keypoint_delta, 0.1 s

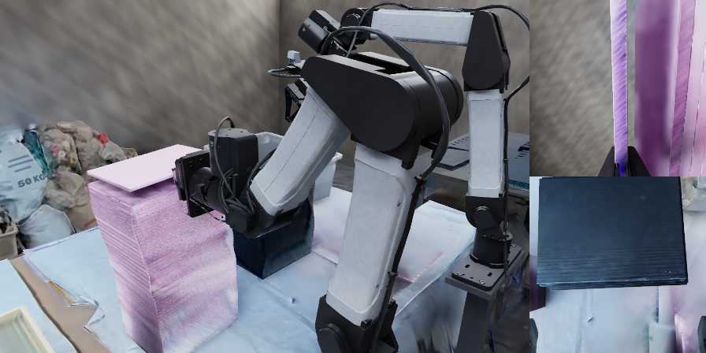R 92 199 984, -39 82 41, 72 0 69, 98. L -153 248 702, -62 4 79, 6 100 0, 6. Camera 655, 0 34 94, 100 0 0

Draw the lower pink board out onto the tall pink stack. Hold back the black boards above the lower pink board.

R500500500497500497503500503 L497506502499501499499512500
